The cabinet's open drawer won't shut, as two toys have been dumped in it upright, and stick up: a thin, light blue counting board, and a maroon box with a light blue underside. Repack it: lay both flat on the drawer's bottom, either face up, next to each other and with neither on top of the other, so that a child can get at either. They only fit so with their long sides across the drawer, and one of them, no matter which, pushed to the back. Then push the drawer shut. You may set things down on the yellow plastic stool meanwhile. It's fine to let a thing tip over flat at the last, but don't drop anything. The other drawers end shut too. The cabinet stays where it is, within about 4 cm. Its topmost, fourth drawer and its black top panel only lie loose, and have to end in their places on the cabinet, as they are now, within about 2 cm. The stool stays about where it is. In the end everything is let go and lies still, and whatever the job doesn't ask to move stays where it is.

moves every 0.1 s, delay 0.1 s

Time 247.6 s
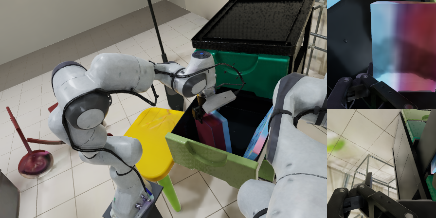C540 R595654384521589540413498550088e509606262 L506697442498600505410500457081e420582374

hold
hold
R496502503499500502465 L498495499
R493504506498500504465 L497489498
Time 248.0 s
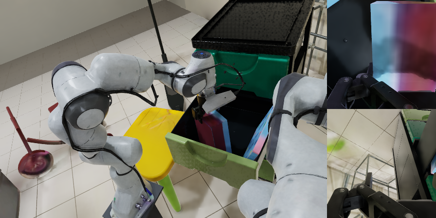C540 R595654384521589540413498550087e510606262 L506697442498600505410500457081e420581374

R482511516495500511466 L496473496500501500490
R473516525492500517482 L497457495501503499490
R460522539488499525500 L500442498503510498490
R453526549484499530500 L503432501504517496490
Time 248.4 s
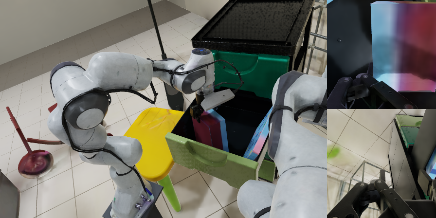C540 R589659387510593535414490549053e515601266 L503692442494600502409495458081e419582373

R449531556482499533500 L504427506505525494490
R449535559481499533500 L504426508504531493490
R457538554484500527500 L504426510504536493490
R464539548487500521500 L505427511503538494490
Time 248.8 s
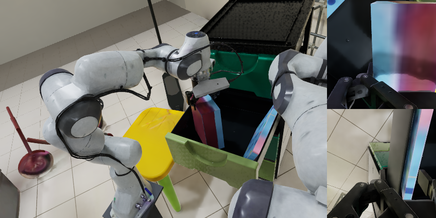C540 R572669401480596521418472550053e529588281 L502674445498600504401498484081e414582368

R473535536491501514500 L506427512503539494490
R478529529495501510500 L507427512503540494490
R485518521498502506500 L503428513503539494490
R489510515500502504500 L500430514503538493490
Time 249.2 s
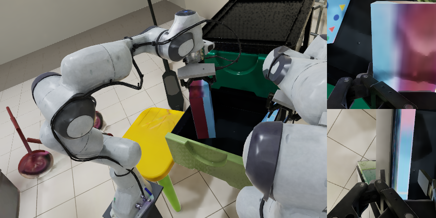C540 R565681409469594512421468553053e537581297 L501655450502600505402501521081e410582368

R493502511501502502500 L488438516502534492490
R495498509502502502500 L478445518501530492490
R496496508502502502500 L460458520500522491490
R496496507 L448467521500517489490
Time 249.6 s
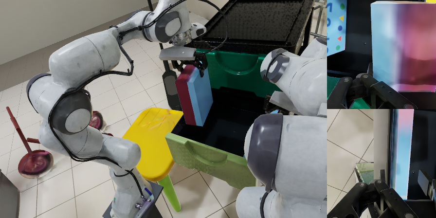C540 R565683410469594512422467553053e538580300 L494641458507600501412506548081e406582369

R496497506 L437477521499511488490
R497497506 L431484520498507487490
R497497506 L435490516498505487490
R497497506 L441492513499504487490
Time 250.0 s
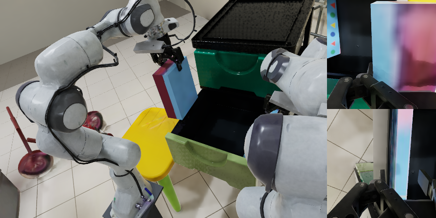C540 R565683410468594512422467553053e538580300 L471638468514599495416514553081e401582368

R497497506 L455492510500503488490
R497497506 L466491507501503489490
R497497505 L481490504502503491490
R498498504 L491490501503503492490
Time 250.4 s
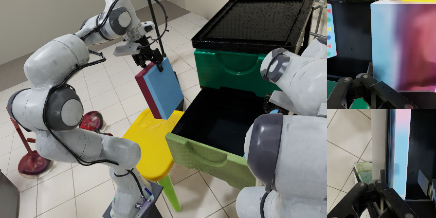C540 R564682411468594513423466553053e538580300 L454639472520598492417521552081e398583367

R499498503 L501489498504503494490
R500499502 L507489496504503494490
R500499502 L509489496504503495490
R500499502 L509489496504503495490
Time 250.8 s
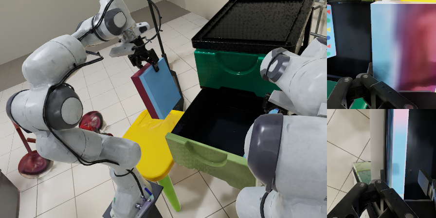C540 R564682412467594513423465553053e538580300 L452639473521597491417522552081e397583366

L509489496504503495490
L509489496504503495490
L509489496504503495490
L509489496504502495490
L510491497503501495490
L508495498502501496490
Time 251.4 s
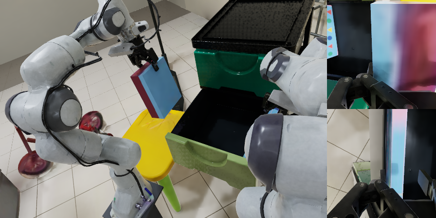C540 R564682412467594514423465554053e538580300 L453636472523597493419523554081e397583365

L508499499501500497490
L507501500
L508501501
L508501501
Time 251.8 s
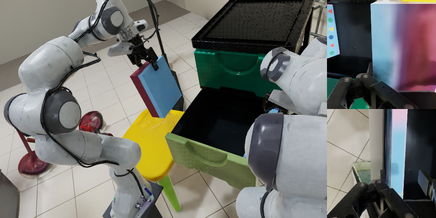C540 R564682412467594513423465554053e539580300 L453636472523597493419523555081e396584364

L508500501
L508500501
L508500501
L508500501
L507500501
L506501501
L504501501
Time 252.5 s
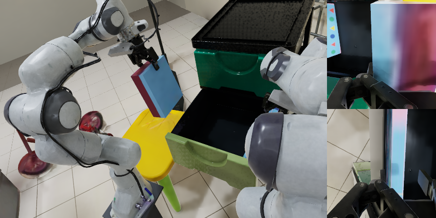C540 R564682412467594513423465554053e539580300 L454636472524597493420524555081e396584364

L503500501
L502500501
L502500501
L502500501
L502500501
L502500501
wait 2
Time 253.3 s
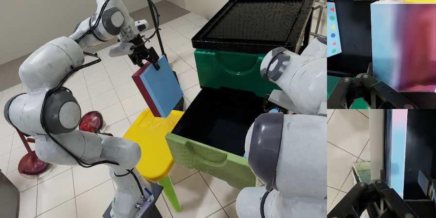C540 R564682412467594513423465554053e539580300 L454636472525597494420524555081e396584364

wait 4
R498503499
R497507499
R494516500
R492524501501500499500
R492529502
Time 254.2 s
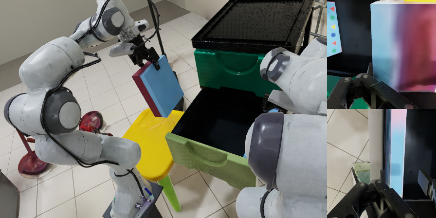C540 R563683413467593513423465554053e539580301 L454636472525597494420524554081e396584364

R492531502
R493526501
R495521501
R497514500
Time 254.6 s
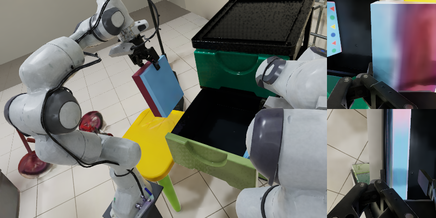C540 R560690413467593513424465555053e540580303 L454636472525597494420524554081e396584364

R499509500
R499506500
R499505500
R499505500502498499460
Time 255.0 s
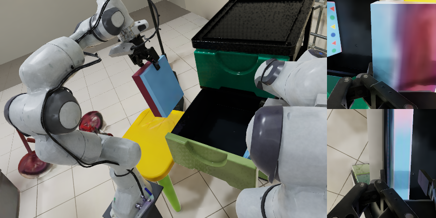C540 R560691413467593513424465555053e540580304 L454636472525597494420524554081e396584364

R499505499502498499460
R500505499502498499460
R500505499501498499464
R500505499501498499475
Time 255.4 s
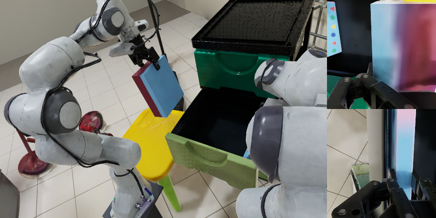C540 R560691413467593513424465555025e540580304 L454636472525597494420524554081e396584364

R500505499501498499475
R500505499501498499475
R500505499
R500505499
R500505499
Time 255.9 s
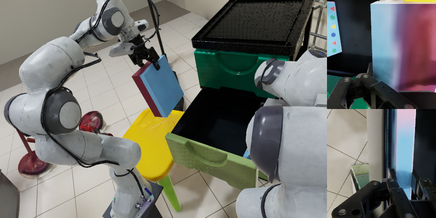C540 R560691413467593514424465554025e540580304 L454636472525597494420524554081e396584364

R500505499
R500505499
R500505498
R500505498
